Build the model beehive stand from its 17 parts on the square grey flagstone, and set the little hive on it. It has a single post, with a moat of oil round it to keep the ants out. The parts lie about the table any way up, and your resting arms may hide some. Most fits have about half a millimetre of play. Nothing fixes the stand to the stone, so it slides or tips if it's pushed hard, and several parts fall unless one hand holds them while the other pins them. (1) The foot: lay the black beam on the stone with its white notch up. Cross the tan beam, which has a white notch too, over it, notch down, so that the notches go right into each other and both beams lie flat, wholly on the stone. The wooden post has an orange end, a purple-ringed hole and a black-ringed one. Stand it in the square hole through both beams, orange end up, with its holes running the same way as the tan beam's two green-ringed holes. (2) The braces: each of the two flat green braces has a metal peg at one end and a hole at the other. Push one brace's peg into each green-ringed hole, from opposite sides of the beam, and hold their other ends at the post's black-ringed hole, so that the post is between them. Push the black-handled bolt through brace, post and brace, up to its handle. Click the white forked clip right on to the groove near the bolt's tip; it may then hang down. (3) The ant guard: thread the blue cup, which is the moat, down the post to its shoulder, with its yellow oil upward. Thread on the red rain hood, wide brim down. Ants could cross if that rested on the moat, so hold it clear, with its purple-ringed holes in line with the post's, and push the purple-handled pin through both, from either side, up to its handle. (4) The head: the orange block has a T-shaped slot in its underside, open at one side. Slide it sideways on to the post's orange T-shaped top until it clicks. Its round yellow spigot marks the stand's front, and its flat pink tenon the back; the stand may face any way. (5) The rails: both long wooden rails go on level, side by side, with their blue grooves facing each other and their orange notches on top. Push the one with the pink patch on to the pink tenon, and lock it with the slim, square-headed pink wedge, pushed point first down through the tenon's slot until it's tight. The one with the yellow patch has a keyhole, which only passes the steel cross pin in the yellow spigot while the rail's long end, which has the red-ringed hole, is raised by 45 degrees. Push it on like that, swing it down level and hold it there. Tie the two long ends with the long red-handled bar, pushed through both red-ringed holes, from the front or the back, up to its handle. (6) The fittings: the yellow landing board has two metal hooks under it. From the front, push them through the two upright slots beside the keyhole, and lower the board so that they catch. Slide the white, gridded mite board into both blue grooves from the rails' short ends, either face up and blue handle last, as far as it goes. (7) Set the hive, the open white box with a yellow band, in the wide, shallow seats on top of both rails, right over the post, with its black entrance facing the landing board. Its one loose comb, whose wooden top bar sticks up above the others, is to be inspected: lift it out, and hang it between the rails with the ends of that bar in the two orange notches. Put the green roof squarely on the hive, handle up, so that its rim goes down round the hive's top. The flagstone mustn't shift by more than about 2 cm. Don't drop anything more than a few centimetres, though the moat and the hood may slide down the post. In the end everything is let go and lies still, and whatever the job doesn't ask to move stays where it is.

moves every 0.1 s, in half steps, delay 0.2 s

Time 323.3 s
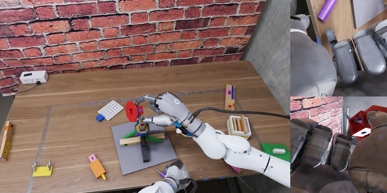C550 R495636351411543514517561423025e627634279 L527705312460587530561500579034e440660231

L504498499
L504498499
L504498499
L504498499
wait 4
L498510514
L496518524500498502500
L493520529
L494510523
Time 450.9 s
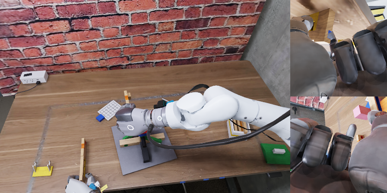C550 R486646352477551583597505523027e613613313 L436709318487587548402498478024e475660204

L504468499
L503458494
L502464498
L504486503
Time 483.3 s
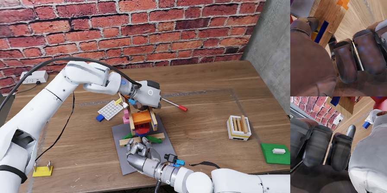C550 R495668340485504599599507515032e626633283 L505661372497587550597491521010e421608294

R553478488481520529500
R552482492481520529500
R554488494479518529500
R555490501479518527500
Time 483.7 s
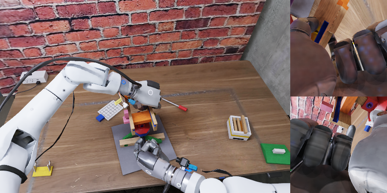C550 R505663337495514599597525502033e632629277 L505661372497587550597491521010e421608294

R552492504481520527500
R552492506481520527500
R551496510479518529500
R550498514481518527500
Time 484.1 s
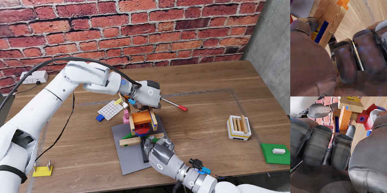C550 R515661337503528596588544484033e637623272 L505661372497587550597491521010e421608294

R548498518481518527500
R549504520479520527500
R549502524481520527500e509490483
R546504526481518527500e507492483
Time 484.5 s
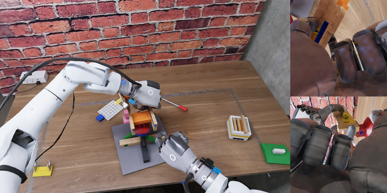C550 R525660340508544590574557465033e639619269 L505661372497587550597491521010e421608294

R546506530483518528500
R546506532483518528500
R543510535481518527500
R540510539483520528500
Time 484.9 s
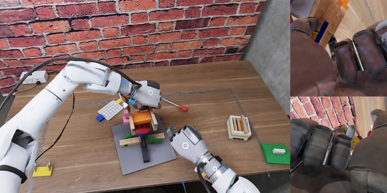C550 R534662345509558581556564447033e641618267 L505661372497587550597491521010e421608294

R536508542483520528500
R533510544483518528500
R530508550485518528500
R530508551485518528500
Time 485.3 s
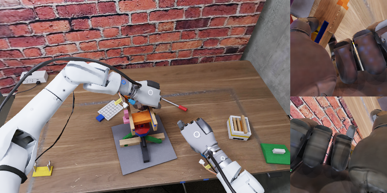C550 R542666352507572569534564431033e641617267 L505661372497587550597491521010e421608294

R528510555485518528500
R525510559487518528500
R522512562487518528500e491518505
R522514566486518526500e490524500
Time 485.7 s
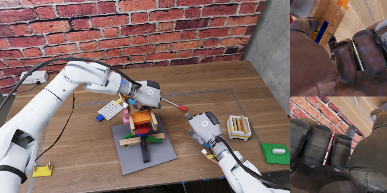C550 R548671361499582557511557419033e640617269 L505661372497587550597491521010e421608294

R522518566485520528500
R521522568485520528500
R517526570485518528500
R517528572486518526500
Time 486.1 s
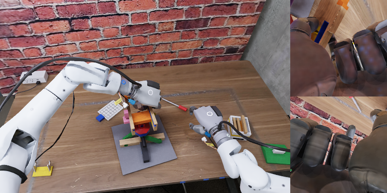C550 R552677372489588546489545412033e638622270 L505661372497587550597491521010e421608294

R512512551493512515500
R510514552493512515500
R505528558486516522500
R508524550489514516500
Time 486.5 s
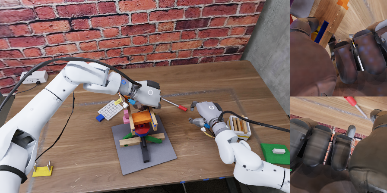C550 R554684382479590539474533409033e634628272 L505661372497587550597491521010e421608294

R506520554491512517500
R499532559488514522500
R504530553489514516500
R502526551492512513500
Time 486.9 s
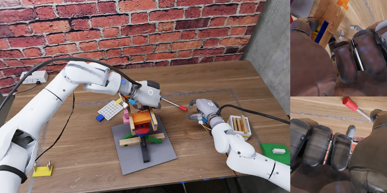C550 R554690391470590532462520410033e629635275 L505661372497587550597491521010e421608294

R496524548492510513500
R495524542492508513500
R499518534494506509500
R500512526497504506500
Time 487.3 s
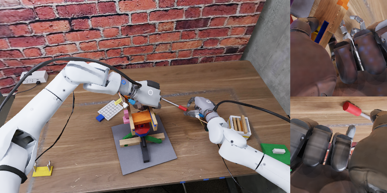C550 R553697399463589528453508412033e622640279 L505661372497587550597491521010e421608294

R498508522499504506500
R495508517499504506500
R495508515
R497506518498502502500
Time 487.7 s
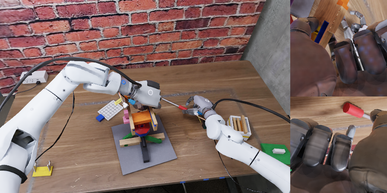C550 R552700403460587527450504413033e618642281 L505661372497587550597491521010e421608294

R497506518497502504500
R495506515
R498504514499502504500
R498500510
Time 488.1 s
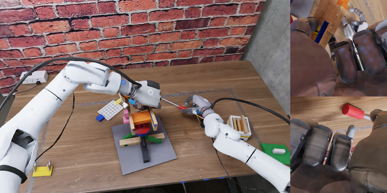C550 R552702406458587526449501414033e616644283 L505661372497587550597491521010e421608294

R501496508
R501494506
R501494506
R499496504
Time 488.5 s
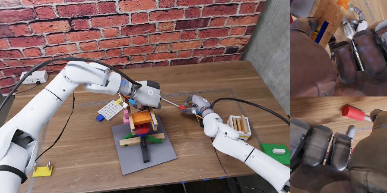C550 R551703407457587526449500414033e615644283 L505661372497587550597491521010e421608294

R499496504
R499496504
R499496504
R501496504
R501496504
R501496504
R501498504
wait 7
R498512512498502498500
R499522520
R499524520496502497500
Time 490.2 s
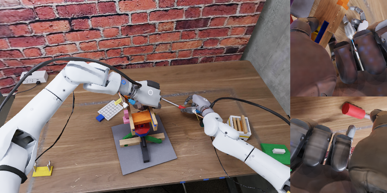C550 R551703408457587526448500414033e614644284 L505661372497587550597491521010e421608294

R502518512
R496514510
R495516507
R493518505
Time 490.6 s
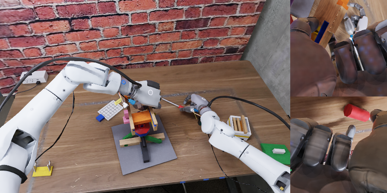C550 R551707411459587525447499415033e611645287 L505661372497587550597491521010e421608294

R497512504
R497512504500500498492
R495512503500500498492
R494514501
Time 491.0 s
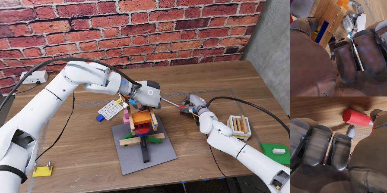C550 R550709412459588525447499415032e609646288 L505661372497587550597491521010e421608294

R496510501500500500474
R500504500500500500474
R500502500500500500488
R500500500500500500488
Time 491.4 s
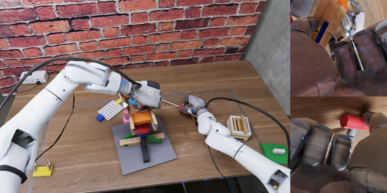C550 R549711413459588525447500415015e608646288 L505661372497587550597491521010e421608294

R500500498500500500488
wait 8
R498458498500494500490
R493414493500486500490
R484390489502474500490
R472392483502464502490
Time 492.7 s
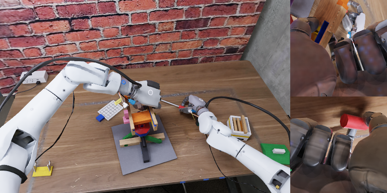C550 R549707411458588523450499414015e610644288 L505661372497587550597491521010e421608294

R471398479502460502490
R475400480502460500490
R477400480502460500490
R477400482502462502490
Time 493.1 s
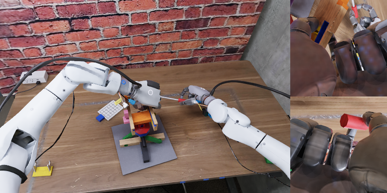C550 R545688407453588512472498404015e621634289 L505661372497587550597491521010e421608294

R477400482502462502490
R478400484502462500490
R485414490502468500490
R487426494502474500490
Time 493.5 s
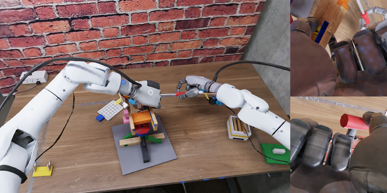C550 R539670401451587498500497400015e627624291 L505661372497587550597491521010e421608294

R488460496500486500490
R488482500
R486498498
R483500495
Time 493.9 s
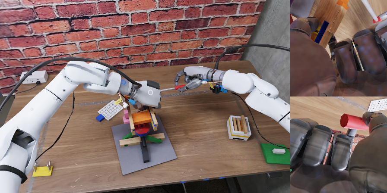C550 R537659400452587491514498401015e627620295 L505661372497587550597491521010e421608294

R485498495
R488498498
R494498499
R496498499
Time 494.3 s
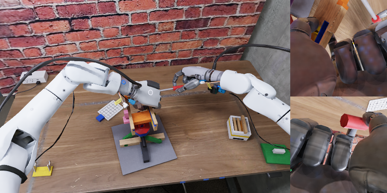C550 R534659399452587491515498401015e627620295 L505661372497587550597491521010e421608294

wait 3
R496500501502496500490 L500500500500502498493
R492502501502494502490
R490502500 L500500500502504498493
R490502498
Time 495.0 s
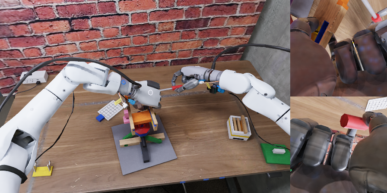C550 R533658399451587491516499401015e626620296 L505661372498586550597490520010e421608294

R488502498 Le492480501
R488500496 Le490478500
R490500496 L494500501
R490498498 L496500501
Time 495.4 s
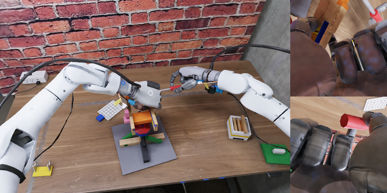C550 R531659399451587490517498401015e625621296 L505661372500586551598489519010e421607294

R488500498
R485498495
R488498496
R488498496 Le494484501
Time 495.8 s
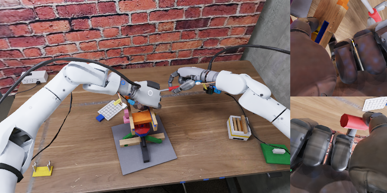C550 R529659398451587490517498401015e625622297 L505661372500586551598489518010e420605294

R486498498 Le494482501
R483498495
R483498495
R483498495
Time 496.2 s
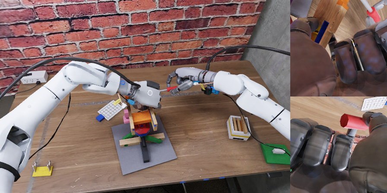C550 R527659398451587490517498401015e624622297 L505661372500586551598489518010e420603294

R484498497
R485498495
R483498495
R483498495
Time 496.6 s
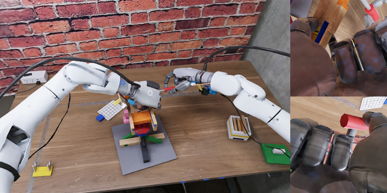C550 R525659397451587490517498401015e623623297 L505661372500586551598489518010e420603295

R483498495
R483498495 Le496488501
R485498495 Le496486501
R483498495
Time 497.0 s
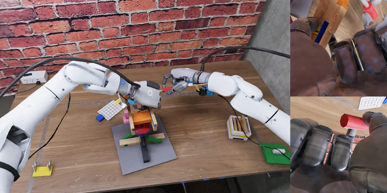C550 R522659396451587490517498401015e623623298 L505661372500586551598489519010e419603295

R483498495
R483498495
R483498495
R483498495
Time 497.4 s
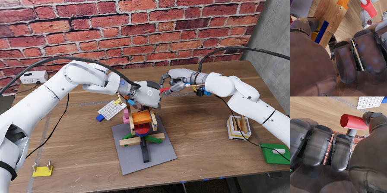C550 R520659396451587490517498401015e622624299 L505661372500586551598489519010e419601295

R483498495
R483498495
R483498495
R483498495
